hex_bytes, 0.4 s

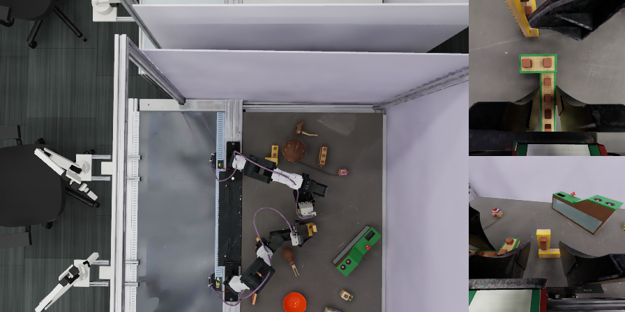R 313 1924 -319, 99 1 17, 17 0 -99, 65. L 282 1963 -182, 3 74 -67, -99 -6 -12, 31. Camera 2009, -3 100 2, 100 3 0

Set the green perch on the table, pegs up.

8058028038008008004257F88018007F58027FAFFF
